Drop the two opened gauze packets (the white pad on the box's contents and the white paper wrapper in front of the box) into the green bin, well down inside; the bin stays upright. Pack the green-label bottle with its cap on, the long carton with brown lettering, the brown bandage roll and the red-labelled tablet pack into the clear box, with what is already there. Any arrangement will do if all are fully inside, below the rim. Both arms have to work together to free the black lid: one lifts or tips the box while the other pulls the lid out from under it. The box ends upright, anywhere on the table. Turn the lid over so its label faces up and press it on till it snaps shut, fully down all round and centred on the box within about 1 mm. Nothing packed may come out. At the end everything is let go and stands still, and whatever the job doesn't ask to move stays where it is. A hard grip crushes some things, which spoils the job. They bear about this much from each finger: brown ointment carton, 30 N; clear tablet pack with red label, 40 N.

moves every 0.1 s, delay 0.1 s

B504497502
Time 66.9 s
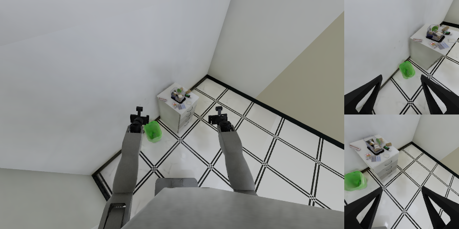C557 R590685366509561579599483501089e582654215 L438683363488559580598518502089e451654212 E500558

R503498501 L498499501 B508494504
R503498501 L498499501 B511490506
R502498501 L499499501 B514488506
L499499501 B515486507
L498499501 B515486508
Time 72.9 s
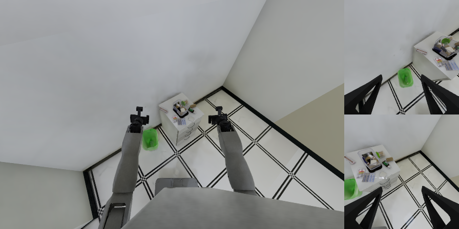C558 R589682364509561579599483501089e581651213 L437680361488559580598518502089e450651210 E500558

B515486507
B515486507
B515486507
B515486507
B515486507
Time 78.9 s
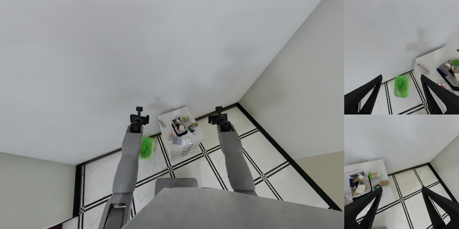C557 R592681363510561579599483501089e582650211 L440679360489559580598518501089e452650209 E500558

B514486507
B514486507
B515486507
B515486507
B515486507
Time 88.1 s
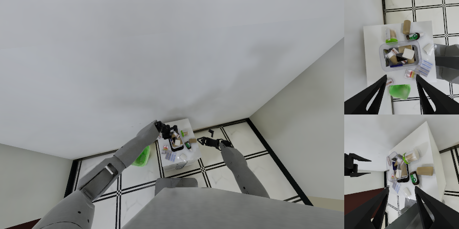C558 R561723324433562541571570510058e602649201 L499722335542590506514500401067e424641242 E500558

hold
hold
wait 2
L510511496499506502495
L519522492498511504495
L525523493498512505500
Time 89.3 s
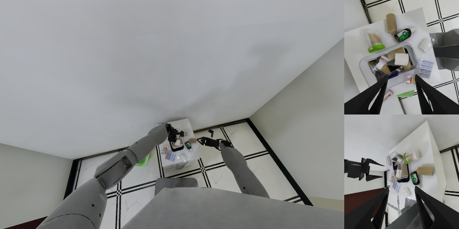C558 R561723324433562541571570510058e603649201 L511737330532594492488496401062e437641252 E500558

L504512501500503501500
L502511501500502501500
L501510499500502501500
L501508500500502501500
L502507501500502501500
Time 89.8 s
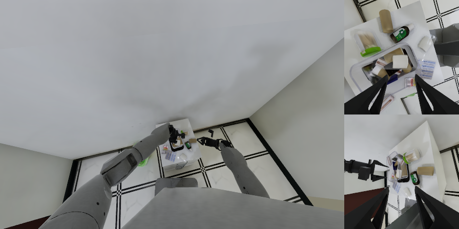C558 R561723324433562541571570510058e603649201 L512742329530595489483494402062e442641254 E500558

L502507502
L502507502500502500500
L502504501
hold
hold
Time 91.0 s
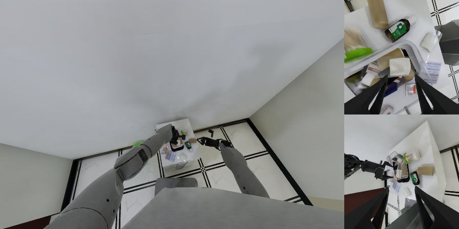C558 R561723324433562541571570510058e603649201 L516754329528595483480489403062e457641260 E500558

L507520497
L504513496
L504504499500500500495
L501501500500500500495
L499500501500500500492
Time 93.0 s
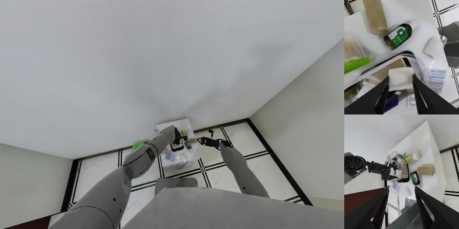C558 R561723324433562541571570510058e603649201 L521754329529594483478489403050e460640260 E500558

L492458498
L493450498
L494470501
L496490501
L498501499
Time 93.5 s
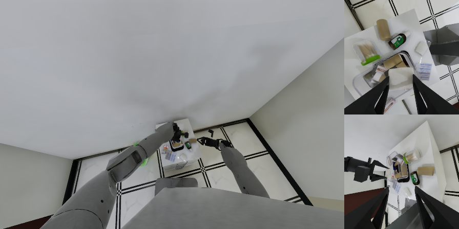C558 R561723324433562541571570510058e603649201 L518738329528594484480489403050e446641258 E500558

L501501498
L500501498
L500501498
hold
hold
hold
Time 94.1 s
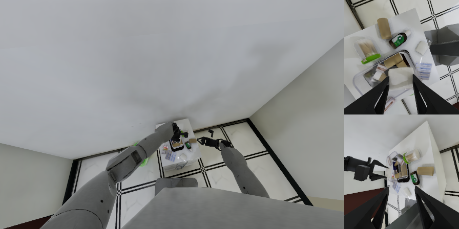C558 R561723324433562541571570510058e603649201 L518739329528595483480489403050e445641257 E500558

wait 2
R497504499500498496500 L485500501501501502500
R495508498500496491500 L470500501503502503500
R493509497500494489500 L458501502504502504500
R496504499500496494500e512497506 L466503501502501504500
R498504500501496493500e515496507 L467503501503501504500
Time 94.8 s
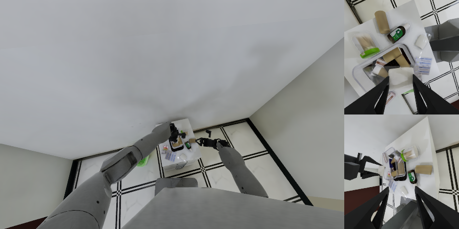C558 R557727322438569536577562514058e604649203 L506739329523596486479491403050e439640256 E500558

R501506500501495490500 L468500501504502503500
R499508500501494488500 L465499501504502503500
R496503500501497493500 L472501501502501502500
R495504499501497493500 L468502501503501503500
R494507498500495491500e511496509 L467501501504502503500
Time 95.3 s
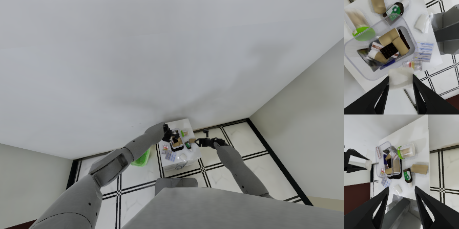C558 R558729323447577535585549520058e608648205 L493739329519598490477495403050e429638253 E500558

R493510496500494489500e513496512 L463500501504503503500
R496503500500496494500 L472501501502501503500
R505502504501497492500 L469501501502501503500
R501506502501495490500 L466500500503502503500
R495508499501494489500 L463500500504502503500
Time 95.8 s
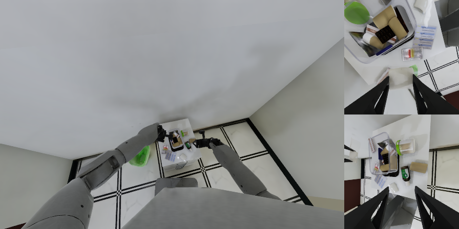C558 R556734321457585530589535528058e610647209 L480738329515599495474499403050e420636250 E500558

R495505498500497494500e507497509 L471501500503501503500
R496506498500497493500e508497510 L469502500503501504500
R497506500500495491500 L467502501504502503500
R502507503501494488500 L463501501504503503500
R497507503501494489500 L457504499503503504500
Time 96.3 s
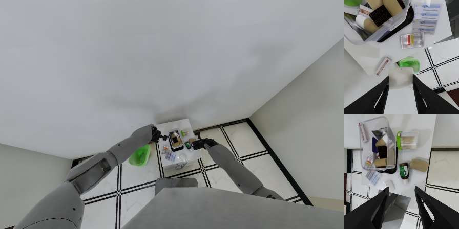C558 R552737320467590528591522535058e611647213 L466739330510600501471503404050e412633247 E500558

R496509500501494489500 L455506500504502505500
R496511498500495489500e502499514 L457506499504502505500
R497506499500497493500e505497513 L474504498502501503500
R497507500500497495500 L475506498502502503500
R502509505501497492500 L470508500504502503500
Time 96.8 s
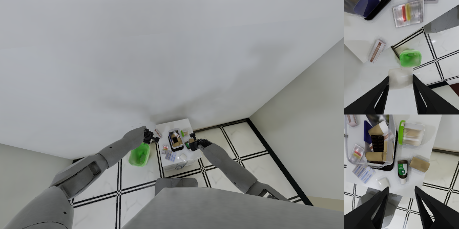C558 R548741318478594526590509543058e610647218 L448741329502600506469507405050e405630243 E500558

R500513503501496490500 L463511498504502504500
R494521500500497495500 L457514495503502505500
R490527501e490502517 L457515495504503505500
R493532502e489501518 L461515497504503505500
R499519503 L476509497502501503500
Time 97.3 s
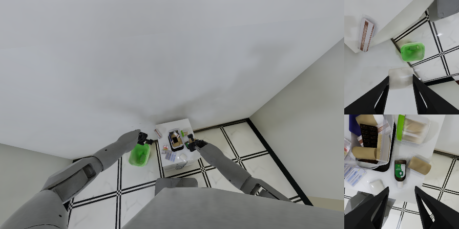C558 R547753317485596525588501547058e607647223 L431747329496599514464512407050e402629240 E500558

R503504507 L477511497502501503500
R499497505 L474514499504502503500
R500499503 L466519497504503504500
Re505497506 L477514494501502503500
Re506497507 L479514494501501503500
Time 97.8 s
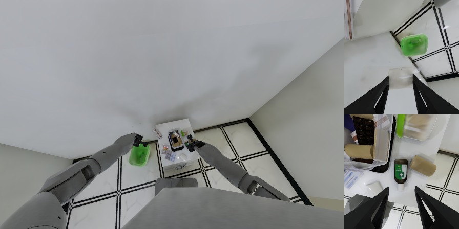C558 R548754319486596526589501546058e606647226 L418754327490598519462514409050e401629239 E500558

R501499502 L477517498503502503500
R503499502 L470522498504503504500
R501501498 L481514496502502502500
R499501498 L484515496502501502500
Re506497506 L480518498503502502500
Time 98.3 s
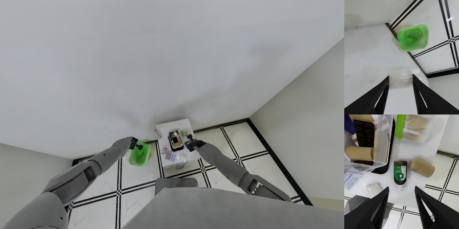C558 R548754319486596526589500546058e607647227 L408761326487596525459517411050e403630238 E500558

Re507496507 L474522496503502504500
R501499502 L482515497502501503500
R501498504 L488512498502501502500
R500499501 L491511500
R498501498 L491511499501502501500
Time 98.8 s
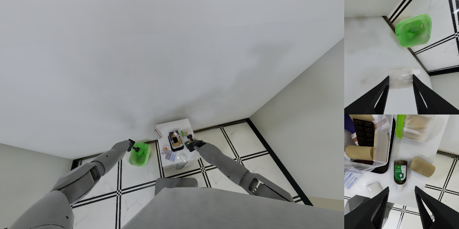C558 R548754319486596526589500546058e608646229 L397769324482594529456519412050e407633239 E500558

R500501498 L491509500
Re506496507 L493507501501501501500
Re506496508 L496505501501501501500
R501499502 L498505501
R502499504 L497505501501501500500
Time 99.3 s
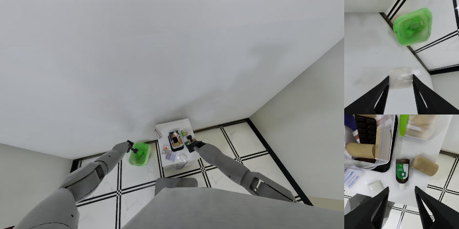C558 R548754319486596525589501546058e610645230 L393772323480593531454519413050e411635240 E500558

L496505501501501501500
R499502498 L497504501
R499501498 L500503501
Re504497505 L502501502
Re504497505 L503500503
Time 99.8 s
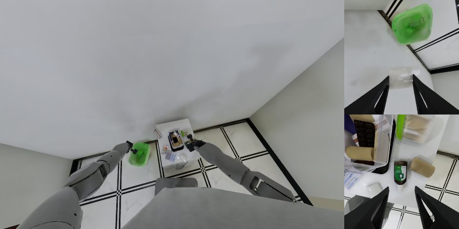C558 R547754319486596526589501546058e610645231 L391774323479593532454519413050e414636241 E500558

R502500501 L503500502
R501499503 L502500502
L503500502
L502500501
hold
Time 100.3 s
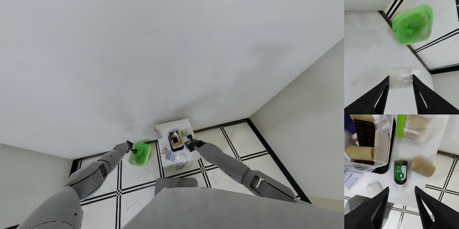C558 R548754319486596526589500546058e611644232 L391774323480593532454519414050e414636242 E500558

hold
hold
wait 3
R497514503500502500500 L499500500501500500522
R494529506500504500500 L500500500501500500522
R495529505499504499500 L499500499500500500516
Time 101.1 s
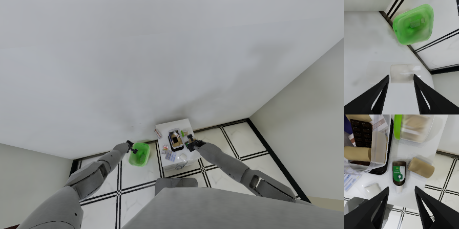C558 R551759321488596527590499543058e608645233 L391774324480592533453520414068e414636242 E500558

R486524504 L500500500
R486524507
R495520509
R497511506
R496503503500499501477
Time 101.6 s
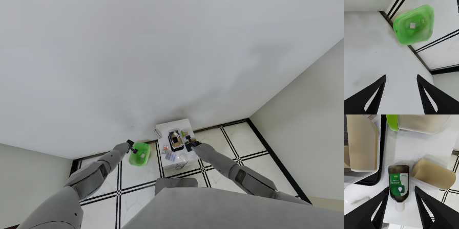C558 R545769323488596526591500542058e597647238 L392774324480592533453520414071e414636242 E500558

R498502501500499500477
R501502499500500499488
R501502499500500500495
R502501499500500499495
R502501499500500499495
R501501499500500500505
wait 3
R502491497
R503481495
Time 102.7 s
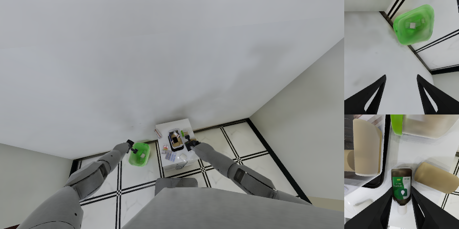C558 R544768323487595527590500543040e598647238 L392774324480592533453520414071e414636242 E500558

R503472493
R503469494
R500465497
R497465498
R497469499
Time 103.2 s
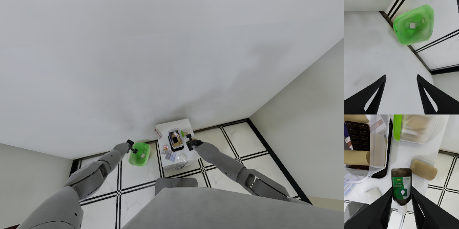C558 R546753322488596527590499543040e607645233 L392774324480592533453520414071e414636242 E500558

R497482499
R498487498
R498486498e512494503
R496484498e514493505
R500485502
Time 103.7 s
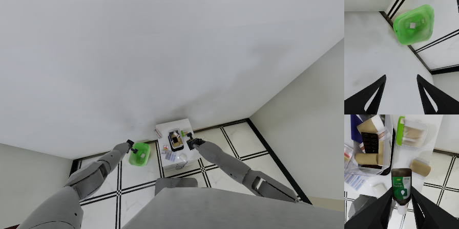C558 R546747319487596525590501543040e612644231 L392774324480592533453520414071e414636242 E500558

R500486505
R498488503
R497490500
R497490500e510493508
R497489501e512492510
